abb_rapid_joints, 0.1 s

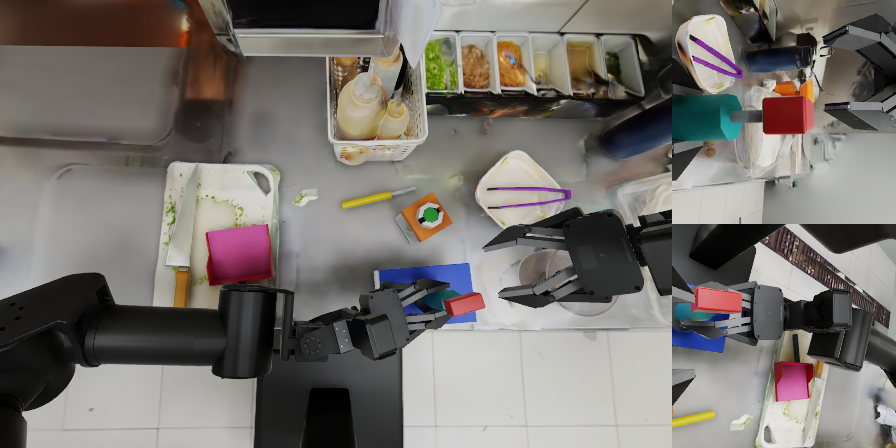R joints -72 -91 73 -129 -47 15 72, 295 -213 307, -18 69 -70, 96 26 1, 50. L joints -46 35 -96 -123 44 5 18, 249 -175 189, 25 -95 -17, -97 -26 1, 30. Camera 293 -6 707, 14 -1 -99, 0 -100 1
T_ROB_R: MoveAbsJ [-72.1,-90.6,72.9,-129.0,-46.7,14.6,71.6], vmax, fine, tool0;
T_ROB_R: g_MoveTo 49.5;
T_ROB_L: MoveAbsJ [-46.0,34.6,-95.9,-123.3,44.0,5.4,18.0], vmax, fine, tool0;
T_ROB_L: g_MoveTo 29.9;

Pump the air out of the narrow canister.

T_ROB_R: MoveAbsJ [-72.3,-88.2,72.8,-126.5,-45.8,15.1,72.5], vmax, fine, tool0;
T_ROB_R: g_MoveTo 58.4;
T_ROB_L: MoveAbsJ [-46.4,34.8,-95.4,-124.4,44.3,5.5,18.2], vmax, fine, tool0;
T_ROB_L: g_MoveTo 18.6;
